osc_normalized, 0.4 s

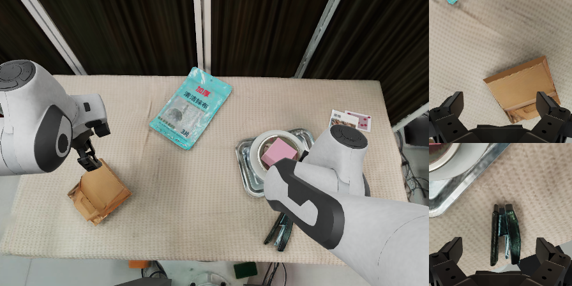R 319 -224 91, -27 10 -96, -45 -89 3, 85. L 423 303 191, 0 0 -100, -91 -43 0, 85. Camera 183 -21 892, 37 2 -93, 6 -100 1

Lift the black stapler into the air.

[-0.050, -0.010, -0.056, 0.015, 0.024, 0.015, -1.00, 0.000, 0.000, 0.000, 0.000, 0.000, 0.000, -0.99]
